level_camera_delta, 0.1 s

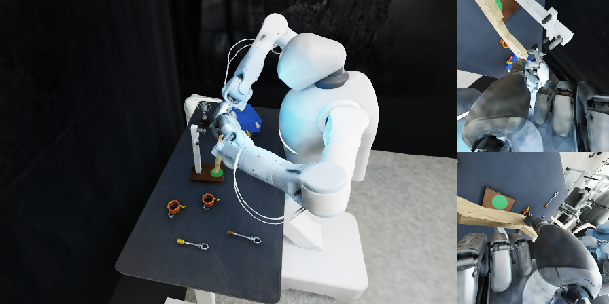R -15 755 927, 22 90 -38, 93 -31 -20, 11, tips -49 -84 194, -46 -101 194, -27 -76 98, -7 -80 92, 11 -87 83. L -31 653 861, -49 61 62, -13 -76 64, 71, tips -58 57 200, -58 140 200, -22 76 100, -3 78 94, 16 85 83. Camera 973, 0 67 74, 100 0 0

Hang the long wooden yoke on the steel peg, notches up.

R450467513502488529489t500500500i500500500 L500500500500500500503t500500500i500500500
